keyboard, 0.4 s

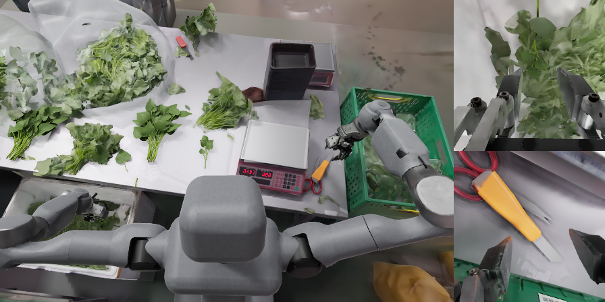R 450 975 501, -14 99 3, -32 -8 95, 59. L -639 1277 307, -16 99 5, -27 0 -96, 34. Camera 1095, 0 88 47, 100 0 0

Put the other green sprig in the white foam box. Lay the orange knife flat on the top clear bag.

R> a2 f4 s7 i2 q7 l3 x1 L> d11 r46 w1 q2 l1
